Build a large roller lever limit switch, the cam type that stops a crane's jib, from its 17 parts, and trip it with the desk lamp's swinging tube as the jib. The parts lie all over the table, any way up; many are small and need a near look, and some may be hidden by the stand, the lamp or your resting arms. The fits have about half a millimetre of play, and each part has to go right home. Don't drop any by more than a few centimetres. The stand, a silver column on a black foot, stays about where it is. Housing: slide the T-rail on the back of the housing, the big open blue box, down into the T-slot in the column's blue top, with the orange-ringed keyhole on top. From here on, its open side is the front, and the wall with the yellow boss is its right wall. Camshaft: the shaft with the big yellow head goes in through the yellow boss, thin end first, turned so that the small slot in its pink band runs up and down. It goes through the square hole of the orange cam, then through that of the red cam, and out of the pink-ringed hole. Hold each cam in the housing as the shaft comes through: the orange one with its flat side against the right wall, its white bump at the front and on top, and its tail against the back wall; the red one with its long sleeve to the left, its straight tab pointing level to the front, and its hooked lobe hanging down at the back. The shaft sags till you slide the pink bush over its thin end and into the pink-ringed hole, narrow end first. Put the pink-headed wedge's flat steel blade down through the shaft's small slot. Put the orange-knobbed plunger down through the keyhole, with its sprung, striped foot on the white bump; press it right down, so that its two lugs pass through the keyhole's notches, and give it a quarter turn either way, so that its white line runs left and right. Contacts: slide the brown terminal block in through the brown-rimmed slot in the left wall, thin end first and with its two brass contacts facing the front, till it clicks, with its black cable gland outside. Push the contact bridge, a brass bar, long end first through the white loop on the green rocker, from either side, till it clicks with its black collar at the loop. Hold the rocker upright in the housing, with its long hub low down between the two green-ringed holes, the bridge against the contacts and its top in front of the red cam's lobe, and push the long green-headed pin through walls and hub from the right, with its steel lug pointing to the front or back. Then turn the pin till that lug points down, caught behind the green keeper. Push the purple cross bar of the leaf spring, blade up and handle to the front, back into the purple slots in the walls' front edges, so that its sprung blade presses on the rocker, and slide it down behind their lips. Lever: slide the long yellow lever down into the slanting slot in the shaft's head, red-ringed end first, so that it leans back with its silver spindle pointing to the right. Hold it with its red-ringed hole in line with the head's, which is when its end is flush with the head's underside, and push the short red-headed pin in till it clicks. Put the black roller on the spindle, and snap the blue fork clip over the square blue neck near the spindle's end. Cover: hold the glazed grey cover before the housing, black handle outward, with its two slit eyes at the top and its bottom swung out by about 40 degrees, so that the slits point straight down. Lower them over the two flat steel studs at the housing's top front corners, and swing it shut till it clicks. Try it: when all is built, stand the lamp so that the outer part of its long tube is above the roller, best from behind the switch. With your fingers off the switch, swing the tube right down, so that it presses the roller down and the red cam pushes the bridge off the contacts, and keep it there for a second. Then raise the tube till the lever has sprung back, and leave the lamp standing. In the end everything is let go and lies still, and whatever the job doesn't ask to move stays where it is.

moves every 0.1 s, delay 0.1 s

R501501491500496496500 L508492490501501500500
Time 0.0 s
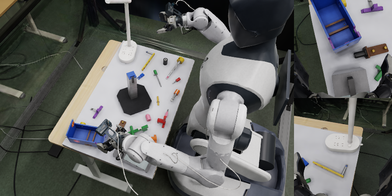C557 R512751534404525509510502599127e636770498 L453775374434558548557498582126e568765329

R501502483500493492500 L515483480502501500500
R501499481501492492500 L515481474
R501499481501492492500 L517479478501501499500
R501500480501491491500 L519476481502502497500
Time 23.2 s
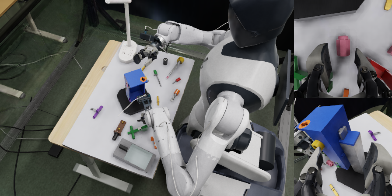C557 R491749459440513421426529561070e604763515 L503806415485587548595500530040e536741310

L499510507
L499506504
L500504503
L500501502
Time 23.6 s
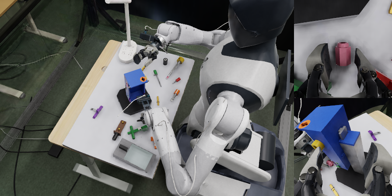C557 R491749459440513421426529561070e604763515 L502809417485587548595500530040e536743312

L500500502
L500499502500501500460
L500499502500501500460
L500499501500500500472
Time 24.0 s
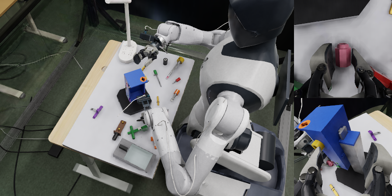C557 R491749459440513421426529561070e604763515 L502809417485587548596500529027e536744313

L500500501500500500475
L501500501500500500475
L501500501500500500475
L500496501
L500492501
L500481501
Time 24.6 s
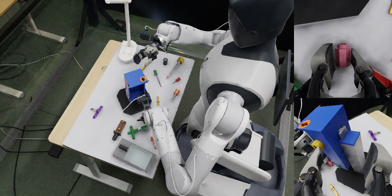C557 R491749459440513421426529561070e604763515 L503808417486587547596500529026e536743313

L499473500
L498480501
L497492501
hold
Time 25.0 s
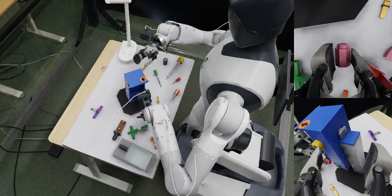C557 R491749459440513421426529561070e604763515 L503802417485587548596500529026e535742312

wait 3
L485494497505499500490
L472489494510498500490
L462488490511496501490
L476494493507497501490
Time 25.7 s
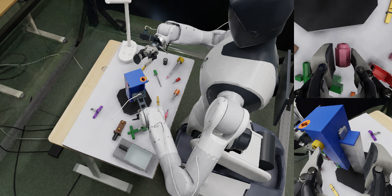C557 R491749459440513421426529561070e604763515 L496798417485582556595497530026e535739309

L475496493505497501490
L471494494506497500490
L461492491506495500490
L474494495504496500490
